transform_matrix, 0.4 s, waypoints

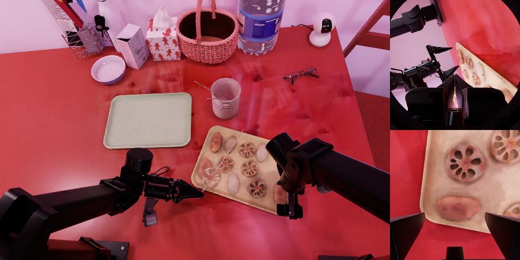R 213 -172 43, -2 0 -100, 100 -9 -2, 85. L 184 57 96, -5 -95 -31, 31 28 -91, 1. Camera 2 -4 778, 48 11 -87, 7 -99 -9
right matrix: 0.085 0.996 -0.017 0.213 0.996 -0.085 0.000 -0.172 -0.002 -0.017 -1.000 0.043; gripper: 0.085
left matrix: -0.949 0.310 -0.053 0.184 0.144 0.277 -0.950 0.057 -0.280 -0.909 -0.308 0.096; gripper: 0.001

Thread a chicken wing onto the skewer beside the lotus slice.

right matrix: 0.088 0.996 -0.009 0.215 0.996 -0.088 0.003 -0.169 0.002 -0.009 -1.000 0.020; gripper: 0.086
left matrix: -0.949 0.311 -0.054 0.184 0.145 0.277 -0.950 0.057 -0.281 -0.909 -0.308 0.097; gripper: 0.000
